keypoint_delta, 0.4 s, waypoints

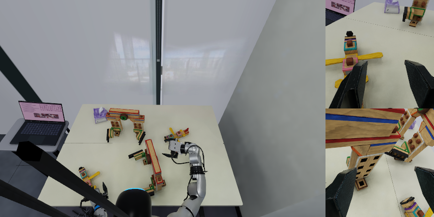R 32 797 446, -86 41 31, 15 -38 91, 69. L -316 887 265, -39 23 89, 91 -3 41, 46. Camera 1000, 2 73 68, 100 -2 0

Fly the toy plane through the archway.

R500500500500502496501498504 L490532473448540472470534451
